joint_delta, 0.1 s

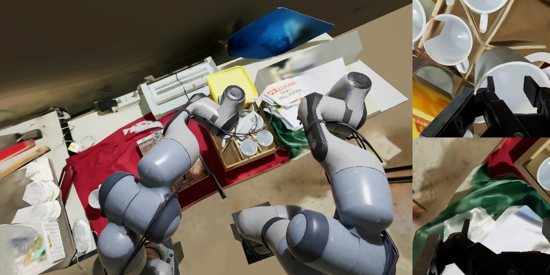R joints -15 -23 -28 -138 -13 117 4, 300 -561 280, 0 -1 -100, 64 77 -1, 88. L joints -30 24 -21 -102 11 123 -92, 428 -232 171, 0 1 -100, -60 80 1, 43. Camera 61 -20 1200, 33 -11 -94, -31 -95 0

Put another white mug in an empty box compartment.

L496526500514508515503540
